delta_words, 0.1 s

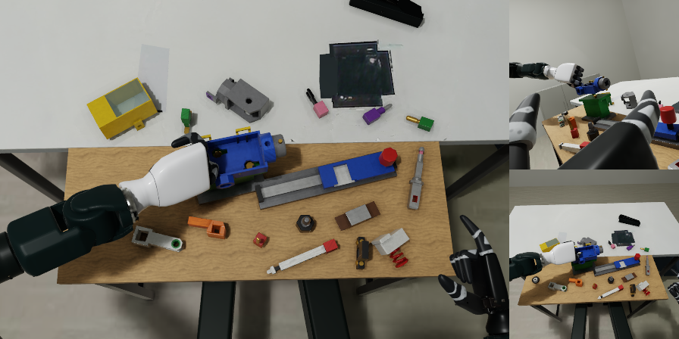R 311 854 132, -80 -31 52, 45 27 85, 98, tips 13 37 187, 33 150 185, 7 87 132, -14 98 127, -34 112 121. L -99 886 285, 17 82 54, 94 -29 15, 3, tips 12 109 176, 2 126 192, 15 94 146, 37 102 140, 57 114 131. Camera 1017, 0 96 29, 100 0 0

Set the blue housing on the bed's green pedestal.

L down 2 away 1 ccw 1 tipright 1 close 3t500499501i500501500
